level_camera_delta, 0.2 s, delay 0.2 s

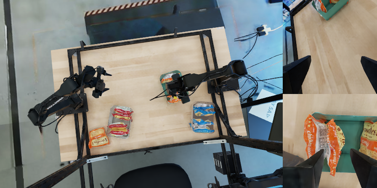R 222 1309 216, -9 100 -4, -36 0 93, 39. L -188 1237 255, 70 70 15, -23 42 -88, 79. Camera 1448, 0 99 15, 100 0 0

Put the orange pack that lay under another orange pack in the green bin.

R496441511500501500540 L500500500500500500501
